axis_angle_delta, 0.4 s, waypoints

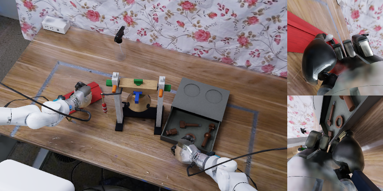R 510 -254 24, 59 2 -81, -11 -99 -11, 38, tips -1 -148 240, 0 -198 242, 9 -149 145, 31 -152 138, 49 -153 126. L 599 303 60, 53 67 -51, 78 -62 -1, 18, tips -31 157 224, -30 186 222, -17 159 128, 3 162 122, 21 171 111. Camera -113 -283 1311, 53 19 -83, 33 -94 0

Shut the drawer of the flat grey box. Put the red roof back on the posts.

right position: 1.8 -0.1 0.0; rotation: 0.17 0.32 -0.93 0.5; gripper: 3.1; index: 0.0 0.0 0.0; middle: 0.0 0.0 0.0
left position: 0.8 -0.5 8.4; rotation: 0.65 -0.69 0.32 0.9; gripper: 0.8; index: 0.0 0.0 0.0; little: 0.0 0.0 0.0
